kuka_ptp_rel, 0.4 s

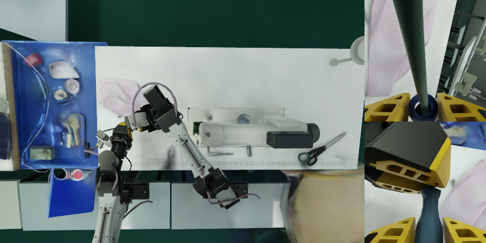R joints 35 133 113 -58 -48 -66, 333 153 106, -31 70 -65, 94 32 -10, 24. L joints 0 63 19 11 11 -95, 319 202 101, 83 -18 -54, 55 8 83, 23. Camera 451 4 1010, -13 -3 -99, 0 -100 3

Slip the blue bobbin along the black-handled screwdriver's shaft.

R: GRIP(0.0)
L: PTP_REL {A1 0.02, A2 0.03, A3 -0.15, A4 0.23, A5 0.02, A6 -0.19}
L: GRIP(59.9)
